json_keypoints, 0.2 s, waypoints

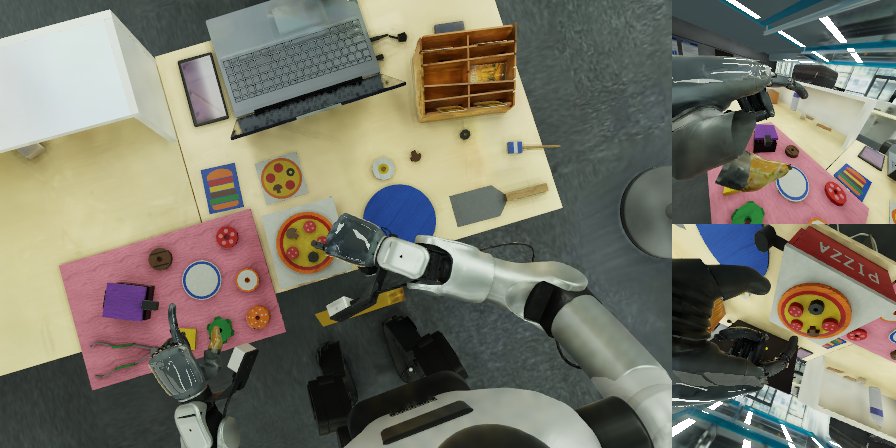R 360 40 148, 15 24 -96, 62 73 28, 67, tips 24 95 132, 19 169 137, 2 107 74, -20 110 78, -39 109 74. L 324 338 190, 69 -27 -67, -70 -47 -53, 96, tips 56 -84 126, 70 -188 119, 28 -105 68, 7 -114 72, -12 -119 68. Camera 348 44 1263, 6 -2 -100, -34 -94 0
{"right": {"points": [341.6, 10.7, 262.6, 332.9, 7.7, 135.2, 387.1, 71.7, 160.0], "thumb": [23.5, 95.4, 132.3], "index": [18.7, 168.8, 137.2], "middle": [2.0, 107.1, 74.2], "ring": [-19.5, 110.1, 77.7], "little": [-39.5, 108.7, 74.3]}, "left": {"points": [241.3, 370.2, 270.5, 283.3, 310.5, 159.0, 364.9, 365.0, 220.9], "thumb": [55.7, -83.6, 126.3], "index": [70.4, -187.9, 119.2], "middle": [28.4, -105.1, 67.5], "ring": [7.3, -114.2, 72.0], "little": [-12.4, -119.3, 68.1]}}

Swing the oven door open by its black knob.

{"right": {"points": [308.1, -23.9, 236.5, 286.0, -17.2, 109.8, 353.0, 42.4, 135.7], "thumb": [23.6, 95.8, 132.1], "index": [18.7, 168.0, 137.3]}}
